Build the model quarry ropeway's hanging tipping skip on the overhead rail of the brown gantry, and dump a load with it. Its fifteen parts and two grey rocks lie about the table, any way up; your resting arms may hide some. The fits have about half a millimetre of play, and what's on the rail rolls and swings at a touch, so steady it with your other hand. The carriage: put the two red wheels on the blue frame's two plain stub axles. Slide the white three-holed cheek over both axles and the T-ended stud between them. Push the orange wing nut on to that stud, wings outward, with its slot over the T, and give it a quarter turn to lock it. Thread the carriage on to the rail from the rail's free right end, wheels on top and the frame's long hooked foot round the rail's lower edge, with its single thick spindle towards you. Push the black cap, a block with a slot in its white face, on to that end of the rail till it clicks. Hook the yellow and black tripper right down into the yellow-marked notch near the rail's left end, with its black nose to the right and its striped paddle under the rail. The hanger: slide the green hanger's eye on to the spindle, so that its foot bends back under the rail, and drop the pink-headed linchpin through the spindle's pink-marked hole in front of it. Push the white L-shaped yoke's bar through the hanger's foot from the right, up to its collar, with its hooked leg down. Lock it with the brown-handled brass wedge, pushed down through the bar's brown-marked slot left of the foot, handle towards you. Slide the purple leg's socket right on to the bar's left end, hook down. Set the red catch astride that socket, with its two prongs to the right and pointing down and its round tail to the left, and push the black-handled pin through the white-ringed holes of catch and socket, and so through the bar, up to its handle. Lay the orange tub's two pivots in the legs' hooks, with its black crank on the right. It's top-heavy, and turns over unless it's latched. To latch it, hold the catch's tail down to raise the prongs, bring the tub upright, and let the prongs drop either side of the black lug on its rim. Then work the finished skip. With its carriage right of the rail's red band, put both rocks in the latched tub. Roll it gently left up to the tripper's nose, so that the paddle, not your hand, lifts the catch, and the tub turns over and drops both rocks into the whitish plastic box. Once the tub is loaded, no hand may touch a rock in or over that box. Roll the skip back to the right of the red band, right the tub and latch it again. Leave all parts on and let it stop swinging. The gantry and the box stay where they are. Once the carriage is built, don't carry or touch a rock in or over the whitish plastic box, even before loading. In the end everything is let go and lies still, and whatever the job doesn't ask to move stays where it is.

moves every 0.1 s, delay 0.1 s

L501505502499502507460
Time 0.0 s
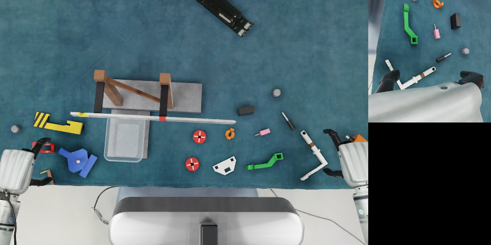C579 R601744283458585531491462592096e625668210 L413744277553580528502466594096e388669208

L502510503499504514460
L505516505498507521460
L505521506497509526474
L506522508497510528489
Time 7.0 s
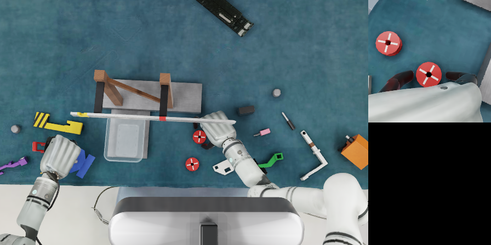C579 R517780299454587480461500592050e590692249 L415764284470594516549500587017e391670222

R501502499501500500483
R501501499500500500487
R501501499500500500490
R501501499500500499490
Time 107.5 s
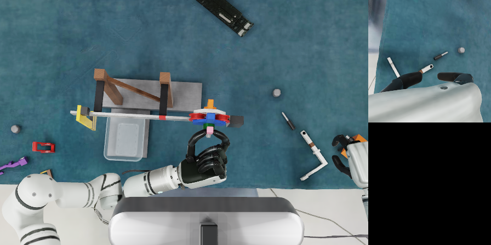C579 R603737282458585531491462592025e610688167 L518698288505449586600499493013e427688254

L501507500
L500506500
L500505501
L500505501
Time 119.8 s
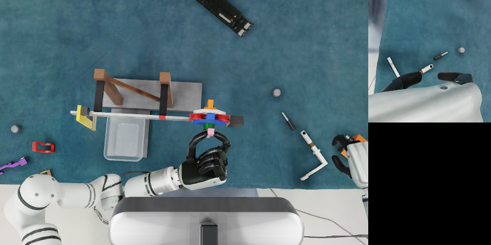C579 R603736282458585531491462592026e610688167 L518699288506451587600498492013e427688253

L499495501
L500496501
hold
hold
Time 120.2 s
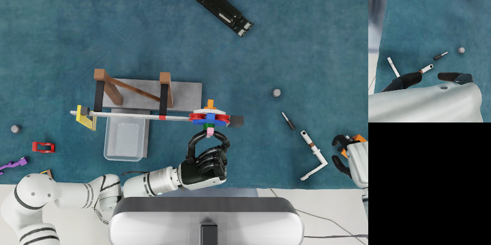C579 R603736282458585531491462592026e610688167 L518698288506452587600499492013e426687254

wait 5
L499500501499500499493
L498501503
L499503503
L500505501
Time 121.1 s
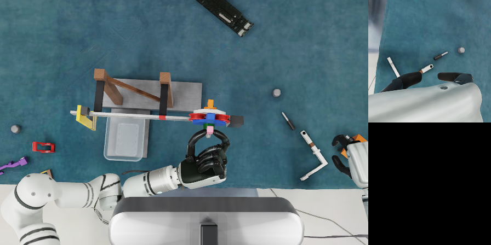C579 R603736282458585531491462592026e610688167 L518698289506452588600498492013e427687254

L500506499
L500507499
L500506499
L500505498
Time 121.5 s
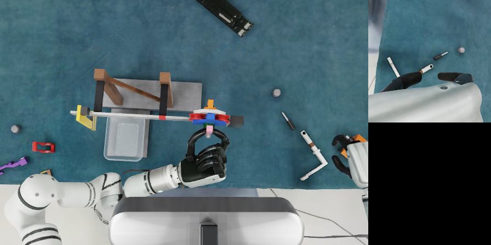C579 R603736282458585531491462592026e610688167 L518700289505451587600497493013e427689254

L501504498
L501503498
L501503498
L501503498
L501503498
L501503498
L501503498
L501503498
L501503498
L501503498
L501503498
L501501498
L501499498
L501497498
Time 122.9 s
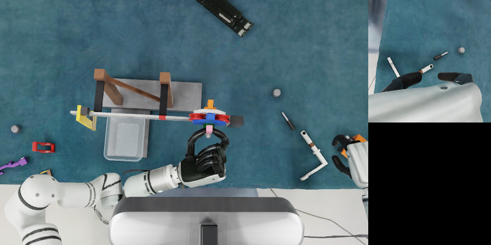C579 R603736282458585531491462592026e610688167 L518700289505452588600497493013e427689253

L501495497
L501495497
L501496498
L500498500
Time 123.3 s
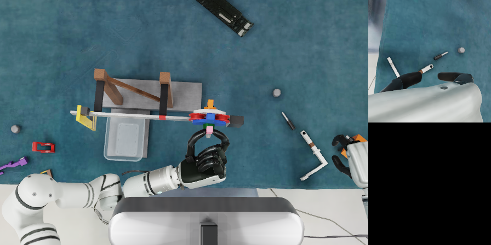C579 R603736282458585531491462592026e610688167 L518699289506453588600498492013e427688254

hold
hold
L500498501
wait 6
L500500498
L500500496
L500503497
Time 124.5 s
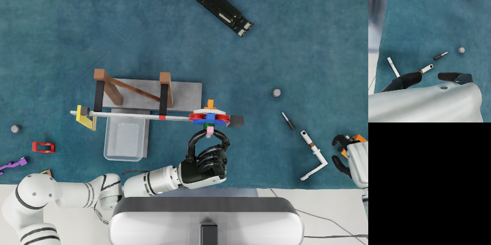C579 R603736282458585531491462592026e610688167 L518698288506452587600498492013e427688254

L499506499
L500507499
L500507499
L500506499
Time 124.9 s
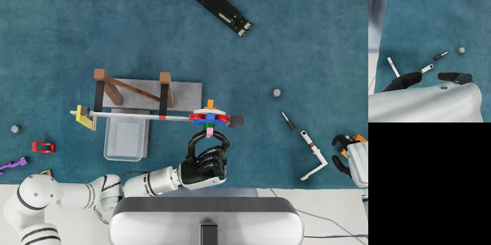C579 R603736282458585531491462592026e610688167 L518699288505451587600497492013e427688253

L500506499
L501506499
L501506499
L501506499
L501506499
L501505500
L501505500
L501505500
L501505500
L501505500
L501505500
L501505500
L501503499
L501500499
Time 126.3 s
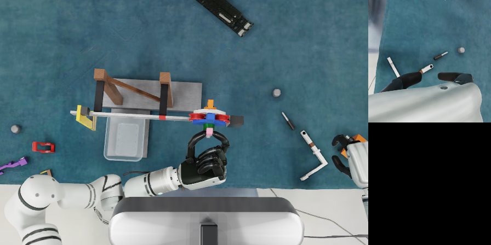C579 R603736282458585531491462592026e610688167 L518699288505451587600497492013e427689253

L501498499
L500496500
L500496500
L500497500
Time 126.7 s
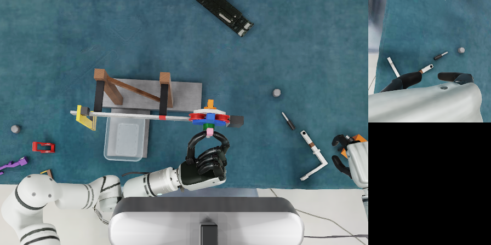C579 R603736282458585531491462592026e610688167 L518699288506452588600498492013e426688254

hold
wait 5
L500499501499501500493
L500499502
L500503501
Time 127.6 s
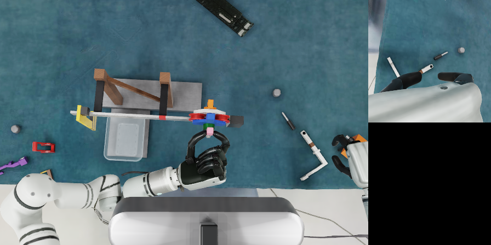C579 R603736282458585531491462592026e610688167 L518698288506453588600498491013e426687254

L500506501
L500507500
L500507500
L500506500
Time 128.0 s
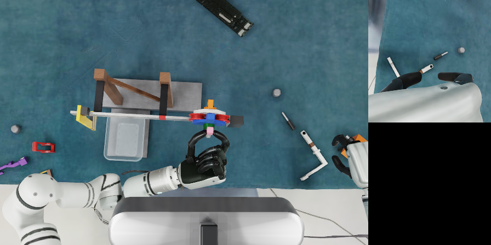C579 R603736282458585531491462592026e610688167 L518699288506452588600497491013e427688254

L500505500
L500505500
L500505500
L500505500
L500505500
L500505500
L500505500
L500505500
L500505500
L500505500
L500505500
L500505500
L500502500
L500500500
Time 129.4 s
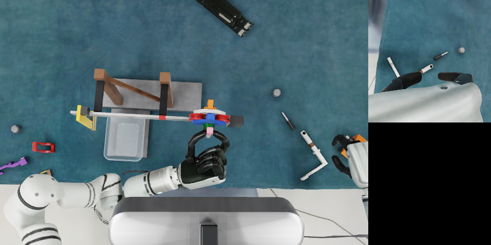C579 R603736282458585531491462592026e610688167 L518699288506452588600497491013e427688254

L500498500
L500495500
L500496500
L500497500
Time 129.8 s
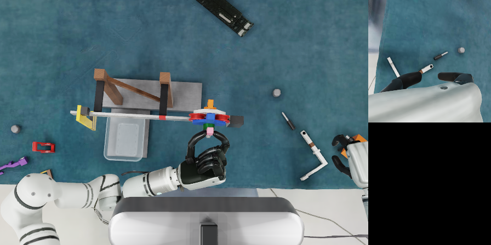C579 R603736282458585531491462592026e610688167 L518699288507453588600498491013e426687254

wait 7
L499499501
L499500501500501500493
L500503501
L500505500
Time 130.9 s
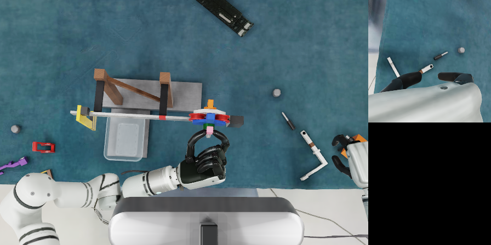C579 R603736282458585531491462592026e610688167 L518698288507453588600498491013e426687254

L500507499
L500507500
L500506500
L500505500
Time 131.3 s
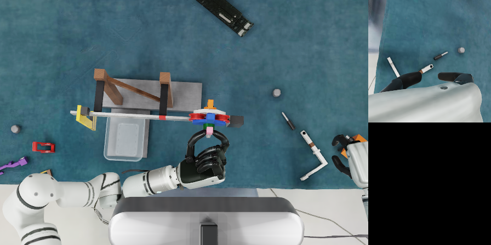C579 R603736282458585531491462592026e610688167 L518699288507452588599497490013e427688254

L500505500
L500505500
L500505500
L500505500
L500505500
L500505500
L500505500
L500505500
L500505500
L500505500
L500505500
L500502500
L500500500
L500497500
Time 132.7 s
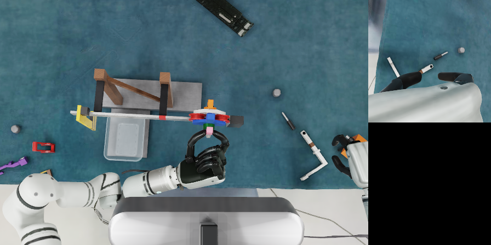C579 R603736282458585531491462592026e610688167 L518699288507453588599497490013e427687254

L500495500
L500496500
L500498501
hold
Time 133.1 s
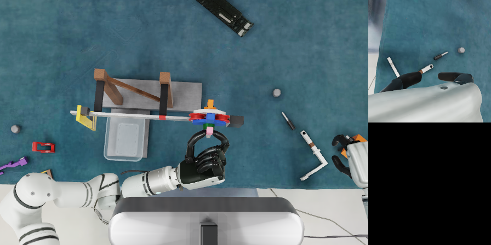C579 R603736282458585531491462592026e610687167 L518698288508453588600498490013e426686254

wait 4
R496497504497502507507 L502489497501502503493
R492495508493505513507 L503479495502504505493
R485491514489508520505 L510480493509511514493
R481488517486510527500 L517486491514518524493
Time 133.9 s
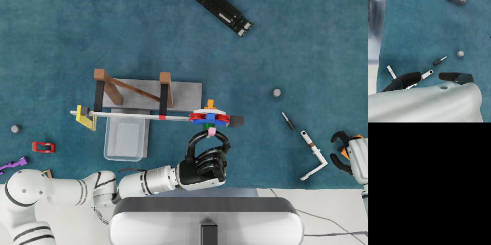C579 R601735284448580528502468595029e611686168 L519693287515452586599505485013e425677256

R477483519483510529500 L523479492519519528493
R475481519482510529500 L527469494522518528493
R472477518482510529500 L527463499523514528493
R471476516481510530500 L526460503525512528493
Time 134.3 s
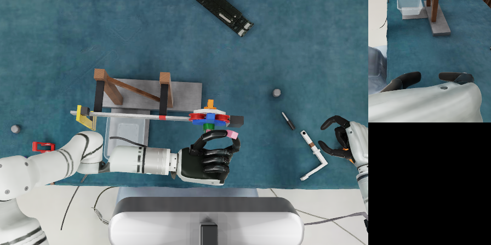C579 R591728292420556522526498597029e618680176 L529684285555447565583546468013e431645258

R468473515480508529500e521465540 L521464509526509528493
R467472513480508527500e519457543 L517468512527507529493
R466471511480507525500 L507483516526504532493
R464471508479506525500 L500493518525503533493
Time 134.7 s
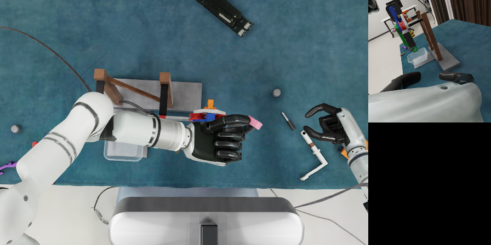C579 R578717298405522524531539587029e625668191 L536670290581459541552584483013e444618247

R463468507479506524500 L491511519522502532493
R462467505479507523500 L486520517519502531493
R458466502478507522500 L482527515514501527493
R456466499477506522500 L484525512511501521493
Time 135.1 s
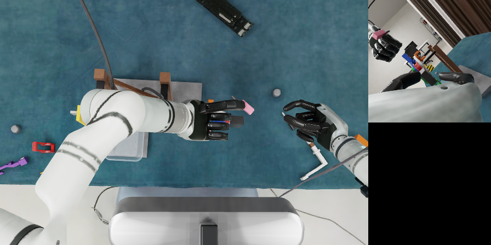C579 R561704300405494532518573566029e626655206 L532675298594487532510599509013e458609238

R457466497478505519500 L486522509507500515493
R459469495479505516500 L490516508505500511493e523502494
R464474494482503512500 L495509505503500506493e519502495
R469478493484502509500 L499503501
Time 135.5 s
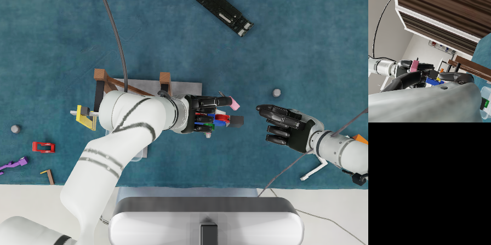C579 R544691298412481544499593538029e622648218 L527682302595503531491598519013e465609235

R478484495488502506500
R483489495492501504500
R492496498496501502500
R497499499
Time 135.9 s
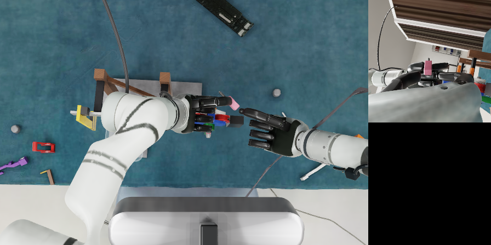C579 R535685296415480550491597523029e619644224 L527682302595504531490598519013e467609235

hold
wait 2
R496499503
R493498504
R493498505
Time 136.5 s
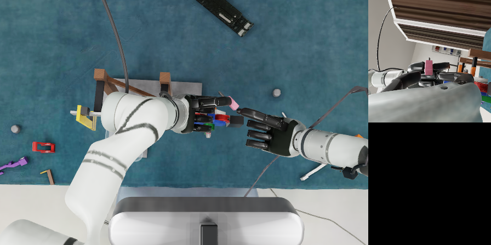C579 R534685297415481550491597523029e619643225 L527683302595504531490598519013e467609235

R495499504
R495499504
R495498504
R494498504
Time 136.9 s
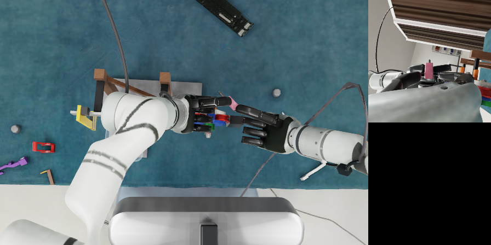C579 R531684298415481550491597523029e617643228 L527683302595504531490598519013e467609235

R496499503
R498500502501500499468
R500500501501500499468
R500500500500500500492
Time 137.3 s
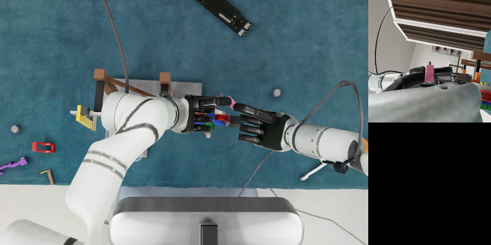C579 R530684299415481550492597523013e617643229 L527683302595504531490598519013e467609235

R500500500500500500492
R500500500500500500492
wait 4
L500500500500500500524
L500500500500500500524
L500500500500500500512
hold
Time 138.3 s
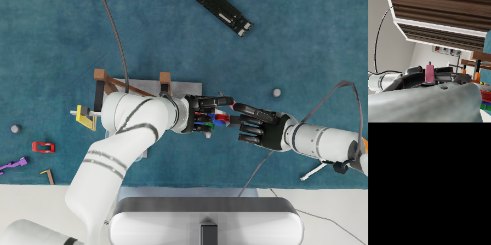C579 R530684299415481550492597523013e617642229 L527683302595504531490598519023e467609234

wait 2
L488498496
L475497492500501500500
L464485492501509495500
L459474492502517490500
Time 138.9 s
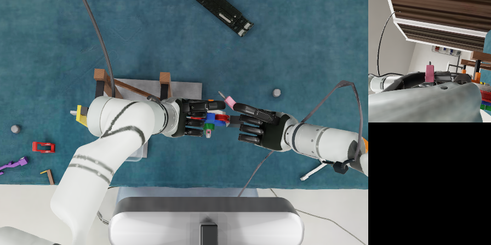C579 R530684299415481550492597523013e617642229 L521681299596503526492598520024e462607233

R500500501495505502492 L454470490503519488500e455503508
R501499503490510505492 L455470485503521487500e461508509
R501498501484517507492 L455474482504521486500
R501499500480522508492 L454478479506521486500
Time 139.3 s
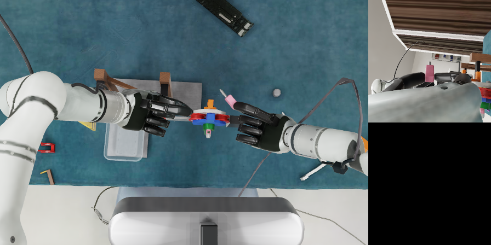C579 R530684300423483562489598513013e616641229 L504669292599486493515595526024e444609237

R499500494479523507492 L453485476509519486500
R500501492478524507492 L452489475512518485500
R499501488478525507492 L452499477515514486500
R499502487478526507492 L453507479517511486500
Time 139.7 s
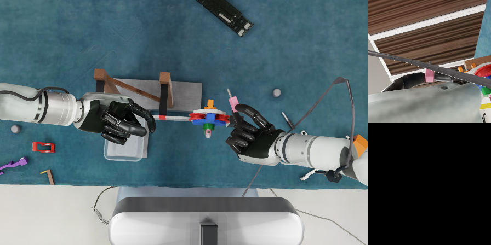C579 R531684298453501588476596487013e613633229 L485664282587472459543584533024e430614239

R497503485479525508492 L456517483519506488500
R497504485480526508492 L459523485521503490500
R496505485480527509492 L463530490522499493500
R495504486481527510492e493489498 L467534493523496495500
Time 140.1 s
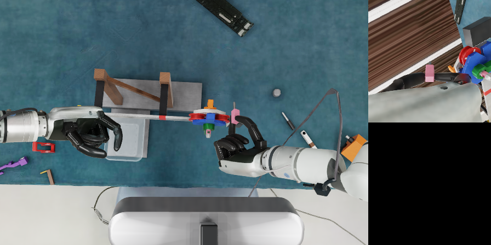C579 R530686292490528595455584470013e609626227 L467672274576476440560562551024e417620236

R493504487482527511492e494492499 L470537496524494498500
R492504488482527513492 L472539498524493500500
R490504491482527515492 L474541501523491502500
R490504493482528516492 L476542502523490504500
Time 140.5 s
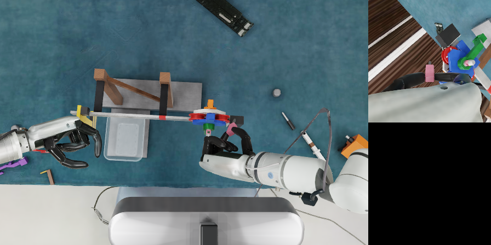C579 R528689286520556580429565473013e607622226 L455688272579498439557537573024e408625232

R488504497482527519492 L476542504523490506500
R487504500482526521492 L477541506522489507500
R487503503483524522492 L477541508521488508500
R487503505484521521492 L477541509521488509500
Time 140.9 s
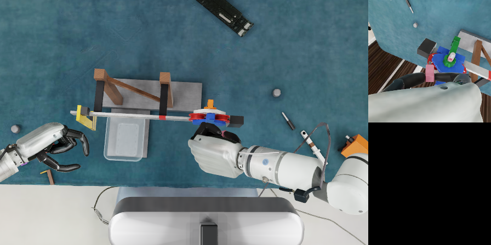C579 R523690285527582551407535492013e606622226 L446706274584528454544512589024e400633227

R489503507486517519492 L474540510521487511500
R490503508489513517492 L473539510520486512500
R493508505493509512492 L470536510519485514500
R495513503496505507492 L468534509518484514500
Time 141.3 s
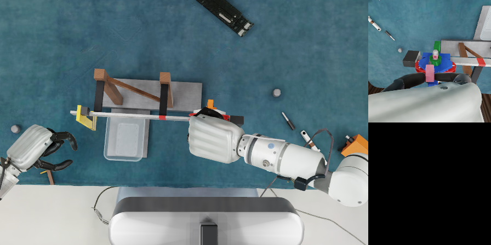C579 R519691288513594531401511510013e609627229 L434723278581556482529488595024e393646222

R498510500498502503492e505513506 L464528507516483514500
R500504500e504508503 L462525505514483515500
L464516503510484513500
L468511500506486511500
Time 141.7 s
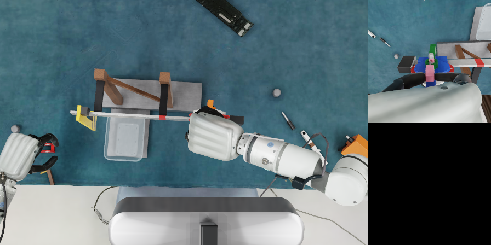C579 R518694289510595528401507513013e611631230 L420734281565574515512471595024e389658215

L475505498504489508500
L481502497503492506500
L490500498502496503500
L498500499
